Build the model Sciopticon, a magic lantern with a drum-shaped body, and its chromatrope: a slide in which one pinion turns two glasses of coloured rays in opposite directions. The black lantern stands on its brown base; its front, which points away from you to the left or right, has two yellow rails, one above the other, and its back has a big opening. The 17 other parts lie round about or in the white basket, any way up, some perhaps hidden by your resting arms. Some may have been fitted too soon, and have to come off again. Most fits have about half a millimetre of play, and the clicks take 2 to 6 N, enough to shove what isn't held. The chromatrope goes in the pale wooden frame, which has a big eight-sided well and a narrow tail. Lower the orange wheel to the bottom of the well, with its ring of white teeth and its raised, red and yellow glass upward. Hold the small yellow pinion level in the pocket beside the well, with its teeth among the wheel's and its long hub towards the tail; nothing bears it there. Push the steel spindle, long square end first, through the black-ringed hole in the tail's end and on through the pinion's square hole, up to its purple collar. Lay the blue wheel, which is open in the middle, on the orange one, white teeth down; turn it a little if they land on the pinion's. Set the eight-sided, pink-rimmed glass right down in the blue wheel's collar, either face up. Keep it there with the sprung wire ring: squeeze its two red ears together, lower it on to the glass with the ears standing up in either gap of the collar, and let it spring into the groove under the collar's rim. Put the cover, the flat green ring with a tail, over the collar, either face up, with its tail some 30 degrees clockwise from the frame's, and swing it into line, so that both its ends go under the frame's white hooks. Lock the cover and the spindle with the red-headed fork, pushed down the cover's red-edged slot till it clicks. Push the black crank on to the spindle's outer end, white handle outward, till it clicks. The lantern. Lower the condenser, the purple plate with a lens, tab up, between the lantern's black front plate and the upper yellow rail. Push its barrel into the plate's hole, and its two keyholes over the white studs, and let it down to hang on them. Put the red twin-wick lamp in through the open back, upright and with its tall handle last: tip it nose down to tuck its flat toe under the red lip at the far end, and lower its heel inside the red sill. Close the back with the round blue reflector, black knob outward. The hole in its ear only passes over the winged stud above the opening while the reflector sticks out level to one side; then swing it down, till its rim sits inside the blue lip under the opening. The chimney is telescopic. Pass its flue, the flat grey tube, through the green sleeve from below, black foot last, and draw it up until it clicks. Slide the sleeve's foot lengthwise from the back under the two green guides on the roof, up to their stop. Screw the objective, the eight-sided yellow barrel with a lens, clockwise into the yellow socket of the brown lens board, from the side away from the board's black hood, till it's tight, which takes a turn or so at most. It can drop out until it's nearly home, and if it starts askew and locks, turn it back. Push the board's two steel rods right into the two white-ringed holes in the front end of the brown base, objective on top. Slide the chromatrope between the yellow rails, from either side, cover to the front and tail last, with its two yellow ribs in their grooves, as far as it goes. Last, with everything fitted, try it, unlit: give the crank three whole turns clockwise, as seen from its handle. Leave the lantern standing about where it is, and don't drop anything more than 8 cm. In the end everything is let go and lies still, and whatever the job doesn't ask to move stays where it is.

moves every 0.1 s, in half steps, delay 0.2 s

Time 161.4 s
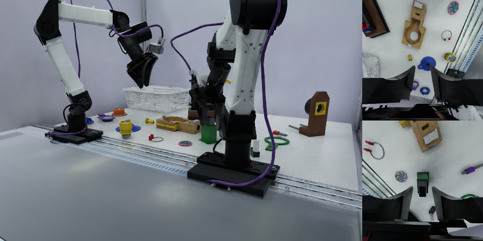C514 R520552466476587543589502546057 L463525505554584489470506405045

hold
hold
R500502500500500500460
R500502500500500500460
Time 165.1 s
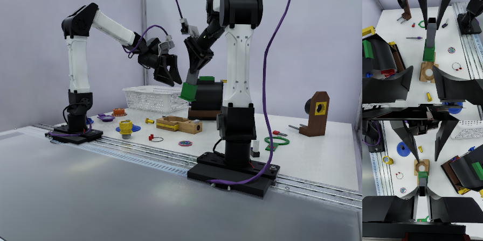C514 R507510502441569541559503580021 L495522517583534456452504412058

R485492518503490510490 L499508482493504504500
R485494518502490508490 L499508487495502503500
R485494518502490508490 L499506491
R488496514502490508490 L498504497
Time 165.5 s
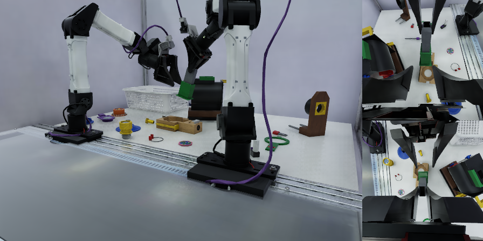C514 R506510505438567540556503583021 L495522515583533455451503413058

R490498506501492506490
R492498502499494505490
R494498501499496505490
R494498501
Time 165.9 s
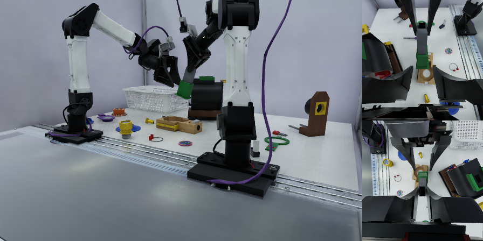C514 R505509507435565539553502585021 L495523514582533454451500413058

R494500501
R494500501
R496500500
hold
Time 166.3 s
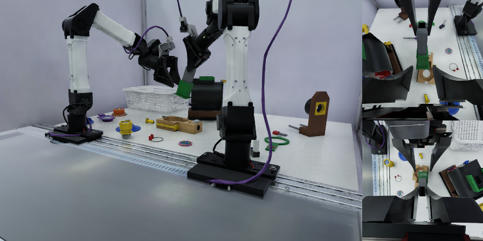C514 R504509508434565539552502585021 L495523514582533454451500413058

hold
hold
hold
hold
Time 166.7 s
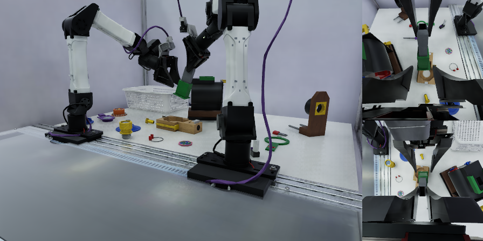C514 R504509508433564538552504586021 L495523514582533454451500413058

L514504492499500498500
L525510483497498499500
L523512484
L526516485
L525514495499494503500
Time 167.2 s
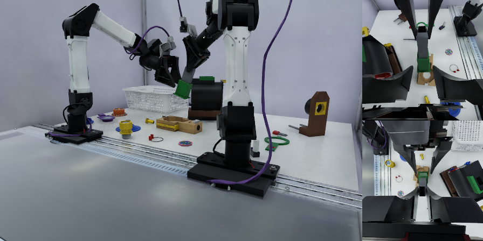C514 R504509508433564538552504586021 L496523512582532453450500413058

L526518496499494503500
L520520498500494504500
L517522501500492504491
L516520504500492504491
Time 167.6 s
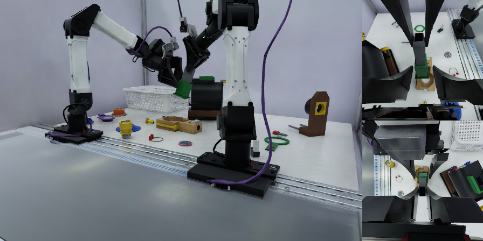C514 R504509508433564538552504586021 L500524509582530451449500414058

L517520501500492504493
L519520500503494505500
L515522502503494505500
L512518505503492505500
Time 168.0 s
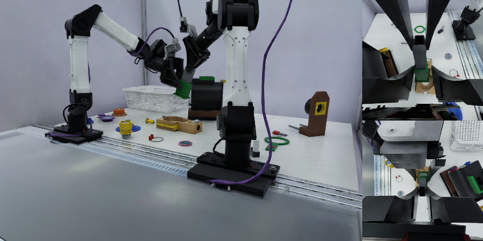C514 R504509508433564538552504586021 L502525508582530451449499414050

L508516509503492505500
L503514510502492503500
L503514510502494503500
L502514508502494503500
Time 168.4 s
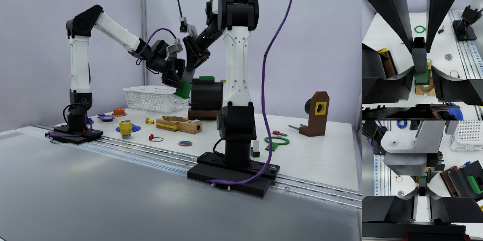C514 R504509508433564538552504586021 L503525507582530452449499414049

L502514508502494503500
L502512508500494504500
L501510506
L502506503
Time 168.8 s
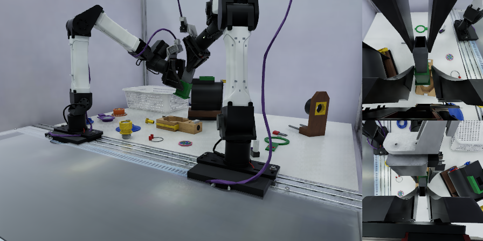C514 R504509508433564538552504586021 L504526508583531453451499413049

hold
hold
L500498500502502499460
L499498498500502500460
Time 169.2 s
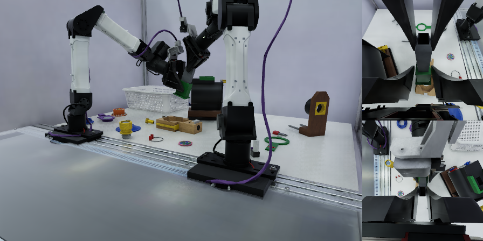C514 R504509508433564538552504586021 L504527509583532455452499412049

L499498498500502500464
L500498500500502500469
L500498500500502500469
L500498500500502500469
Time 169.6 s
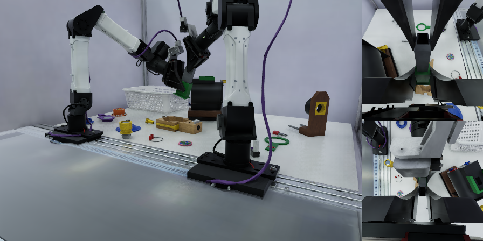C514 R504509508433564538551503586021 L504527509583532454452498412032

hold
hold
hold
hold
hold
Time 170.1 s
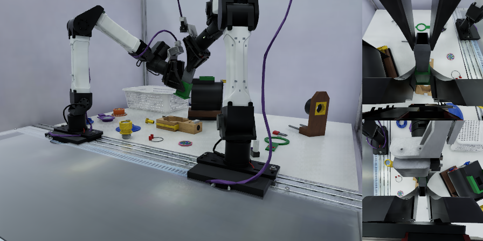C514 R504509508433564538551503586021 L504527508583532454452499412032

hold
R500494500503500501490 L496504500499498503490
R500486500 L493512500499496505490
R501478502507500500490 L491520501498496508490
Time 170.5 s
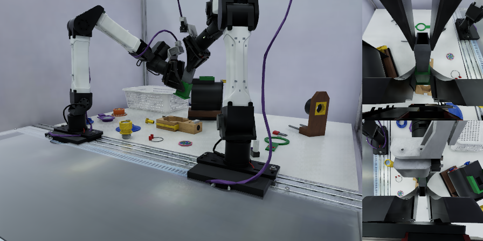C514 R504509508433564538551503586021 L504527508582532454452498413032

R501472502508500502490 L487528501495494512490
R502464503511500503490 L484534500495492515490
R502458503513500502490 L481542500494492517490
R502450503515500502490 L478548499493492523490
R503444505518500503490 L475556501492490526490
R502438508521500504490 L473564502491488528490
R502430508523500503490 L469572502491486531490
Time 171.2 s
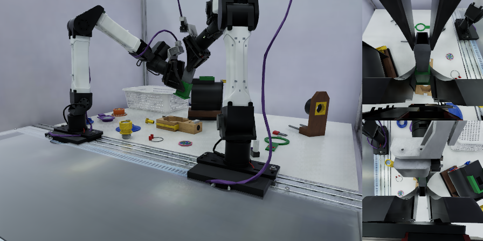C514 R504509507433564537551504586021 L504527508582532453451498413032

R503424510524500505490 L466578502490486534490
R503418510526498505490 L463586504489484537490
R504420511526498505490 L463586504489484537490
R503422512526498505490 L461590505488484539490
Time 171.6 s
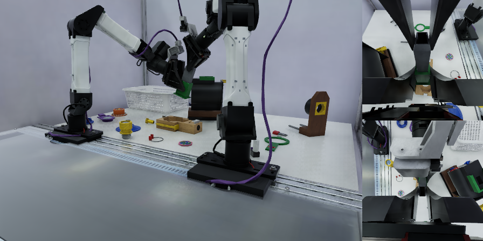C514 R504508507433565537552504585021 L504527508582532453451498413032

R502424511527498507490 L460590503488484539490
R502426511527498507490 L458592504488484539490
R501438509522498506490 L464578503490486534490
R501450509519498505490 L472564503492488526490
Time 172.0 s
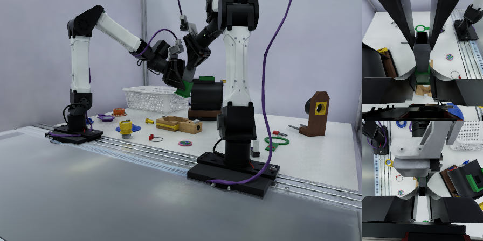C514 R504508507434565538552504585021 L504526508582531452450499413032

R501460506514498504490 L476552503494490522490
R500466504511498503490 L480542502496492516490
R500472504509498504490 L483536503496492514490
R500474504509498504490 L482538501496492514490
R499480503506498503490 L485534502496492514490
R499484503506498503490 L487530501497494511490
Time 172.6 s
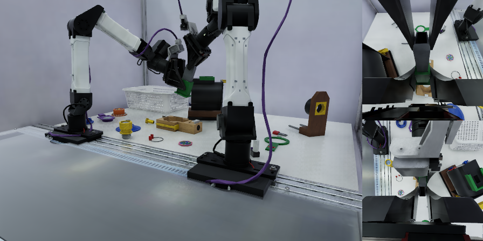C514 R505507507434565538552503585021 L505526508582531452450500413032

R498488501504498502490 L489524502499494510490
R498492501 L491518501500496507490
R498496501501498502490 L494514501500496504490
R498498501 L494512501
L494512501
L494512501
L494512501
L494512501
L494512501
L494512501
L494512501
L493512500
L493512500
R498488501504498502490 L487524501496494509490
R497482502506498503490 L481534500495494515490
R497472502509498504490 L477546500493492520490
R495466503512498505490 L471558498492490526490
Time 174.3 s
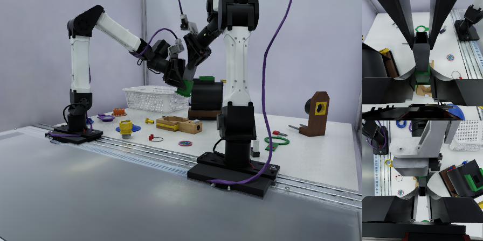C514 R505507507434565538552503585021 L505525508583531453450500413032

R496458505515498505490 L467568499490490529490
R496450505519498505490 L462578499490488534490
R495442508522498506490 L455588499487486538490
R495434508525496506490 L451600499486484543490
R493426509527496507490 L445610498485482549490
R494416510532496507490 L441622498482480552490
R495410512535496507490 L436632498479480559490
R495410512535496507490 L436632498481480558490
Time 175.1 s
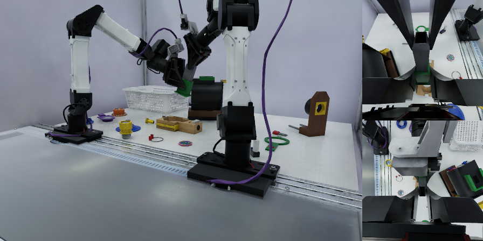C514 R505507507434564538552503585021 L505525508583531453451501413032

R495410512535496507490 L437632500481480558490
R495410512535496507490 L439632499481480558490
R495410512535496507490 L439632499481480558490
R495410512535496507490 L437632500481480558490
R495410512535496507490 L437632500479480559490
R495412512532496507490 L436632498479480559490
R494416510532496507490 L436634498479480559490
R494422510530498508490 L435640497477480560490
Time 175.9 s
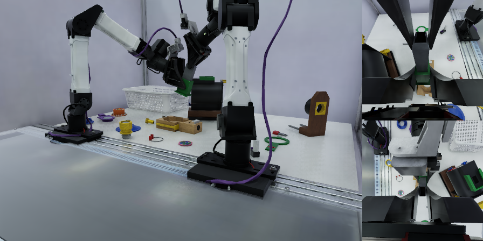C514 R505506507434564538552503585021 L505524508583530454451502413032

R493434509527498507490 L432650496475480564490
R493442509525498506490 L431656494474480566490
R493450509522498506490 L430662492473480567490
R494454510519498505490 L428662492473480567490
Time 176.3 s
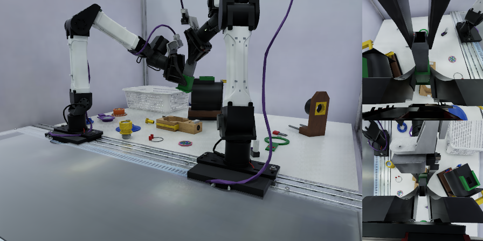C514 R505502508433562541551499586021 L506521509585528455451506413032

R500500500500500500490 L500500500500500500490
hold
L497512499
R496522498493500500490 L491530496495498512490
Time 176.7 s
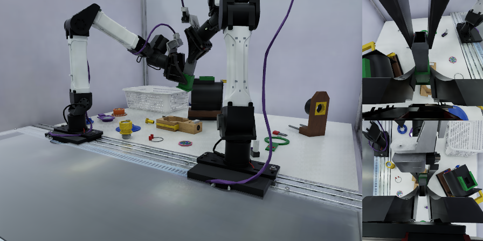C514 R505501508432561541551498586021 L506520509585527455452507413032

R496542500486500499490 L485550495491498519490
R497552502483500499490 L485556495489498521490
R497550502483500499490 L485554495489498521490
R497550502483500499490 L487552494489498521490
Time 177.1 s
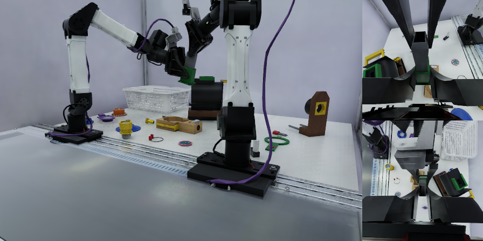C514 R506494508432557546551492586021 L508513510587522455452514413032

R497550502483502499490 L487550494489498521490
R498548501483502499490 L487548494489498521490
R498546501485502498490 L488548495489498521490
R498542501486500496490 L489544497492498518490
R502536499488502495490 L492540498493498516490
R506528499491502496490 L494532497494498513490
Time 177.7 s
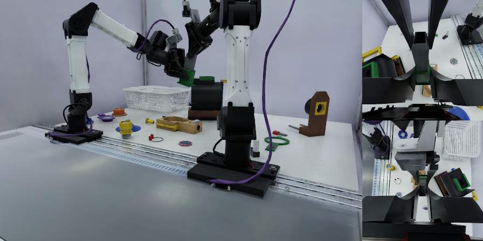C514 R505496508431557544551495586021 L507515509586524455452511413032

R508522498492504495490 L496526498493500509490
R508516498494504494490 L496520498495500508490
R505512497494502494490 L497516499496500505490
R507508496497504495490 L496512498
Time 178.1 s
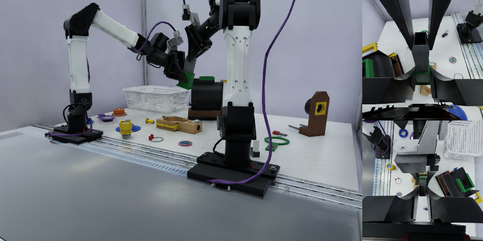C514 R505499508430558542550497586021 L506518509585527456452507413032

R507506496497502495490 L496510498
R507504496497502495490 L498506497
R507502496 L498506497
R509498495500504496490 L496514500497498506490
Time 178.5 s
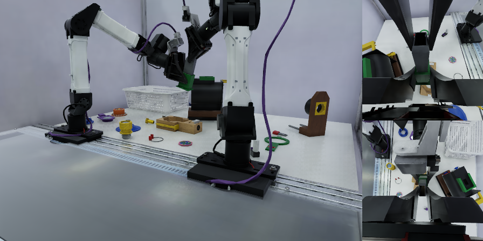C514 R505500508431559542551498586021 L506519509585528455452506412032

R509492495 L493522504494494510490
R510486497504504495490 L490530506494492513490
R510480497505504497490 L489536509493490516490
R510474497508504498490 L486542511492490518490
R510466497511502498490 L484550512490488522490
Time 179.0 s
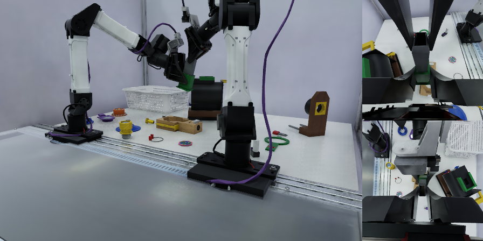C514 R505500508432560542551498586021 L506520509585528455452506413032

R511462498513502499490 L482554513489486525490
R514458501515504498490 L479560515486484527490
R515456505518504499490 L478562513485484530490
R517454506520504498490 L476564514483482531490
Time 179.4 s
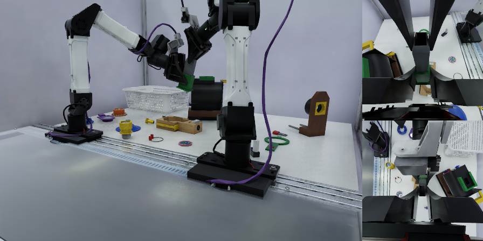C514 R505501508432561542551498586021 L506520509585528455452505413032

R514454504518502499490 L477562512484484528490
R510456501518500499490 L477558509486486527490
R508458498516500500490 L480554509488488523490
R504458495513498502490 L482552508492490521490
R504462491509500504490 L484548512495490519490
R503466489508500505490 L486544515498490515490
R506464490508502505490 L485548518497488518490
R508464493508502502490 L483550519495486519490
R509462495511502503490 L481552516493486523490
R508460498514500501490 L480554514491486524490
R508460498514500501490 L480554514491486524490
R508460498513502502490 L480554514491486524490
R508460498513502502490 L480554514491486524490
R508460498513502502490 L480554514491486524490
R508460498513502502490 L480554514491486524490
R508460498513502502490 L480554514491486524490
R508460498513500502490 L480554514491486524490
R508460498513500502490 L480554514491486524490
R506474499510500501490 L483550510490488522490
R504486500505502501490 L485546509492490521490
R503498501502502499490 L485542506492490521490
R501510502499500498490 L486540504492492521490
R501520502497500499490 L489536502491492519490
R499528503495500499490 L489534502491494519490
R499532503492502498490 L490532499491494519490
R498532504495502499490 L491530501491494519490
R498536504494500497490 L491528501492494518490
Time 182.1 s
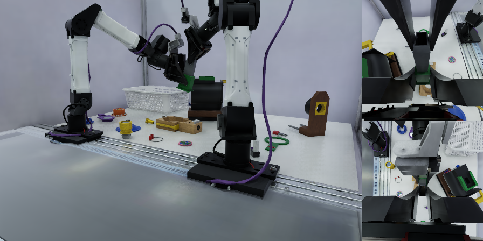C514 R505501508433561542552499586021 L506520509584528454451504413032

R497540506492500498490 L493524500494494517490
R497538506494500497490 L494516501495494515490
R495544508491500496490 L496514500494496513490
R495544508492500495490 L495514503494494513490
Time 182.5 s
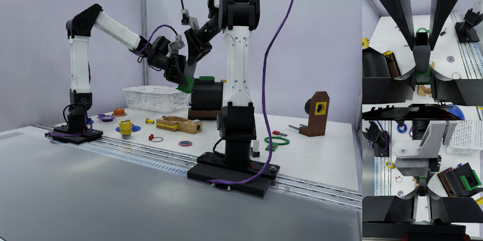C514 R505503507433562541552501585021 L506522508584530454451502413032

R496542509494500497490 L495512503495494512490
R496542509494498497490 L497512502495494512490
R496540509494498497490 L498510504495494512490
R496538509495498496490 L498508504496494509490
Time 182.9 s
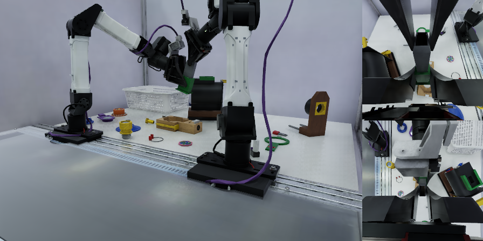C514 R505503507433562540552501585021 L506522508583530453451501413032

R496538509495498496490 L497508506496494509490
R496536509495498496490 L499506505498496508490
R496530509495498496490 L500502504499496505490
R496524509 L502496503
